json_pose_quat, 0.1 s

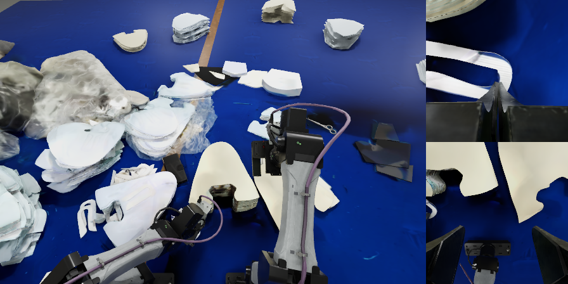R 273 -233 313, 45 -1 -89, 0 -100 0, 87. L 167 32 27, 40 -28 -87, -57 -82 1, 0. Camera -49 -56 873, 62 1 -78, 0 -100 -1
{"right": {"position": [0.273, -0.233, 0.313], "rotation": [0.002, 0.973, -0.001, 0.232], "gripper": 0.087}, "left": {"position": [0.167, 0.032, 0.027], "rotation": [0.079, 0.923, -0.289, 0.240], "gripper": 0.000}}

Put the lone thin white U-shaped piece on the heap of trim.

{"left": {"position": [0.166, 0.016, 0.050], "rotation": [0.110, 0.893, -0.341, 0.273]}}
